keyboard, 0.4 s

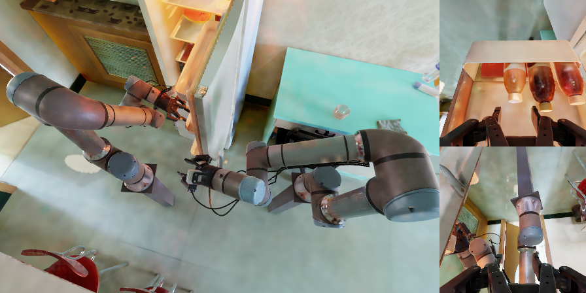R -127 765 247, -77 50 40, -46 0 -89, 50. L -160 962 596, 82 51 -26, 30 0 95, 51. Camera 1130, 1 92 40, 100 -1 0

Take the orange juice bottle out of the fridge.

R> z37 L> d27 f17 s7
